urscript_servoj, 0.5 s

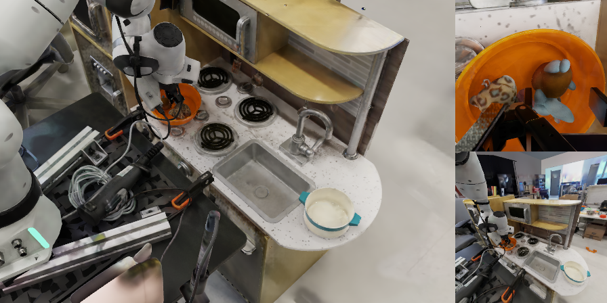R joints 11 63 21 -106 51 182 -32, 522 304 132, 11 36 -93, 0 93 36, 61. Camera 7 -624 1136, 40 49 -77, 78 -63 0
servoj([0.1973, 1.0914, 0.3587, -1.8582, 0.8847, 3.1779, -0.5604])
rq_move(79)

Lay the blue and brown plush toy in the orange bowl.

servoj([0.3688, 0.7966, 0.1181, -2.0388, 0.8135, 2.9684, -0.3665])
rq_move(0)
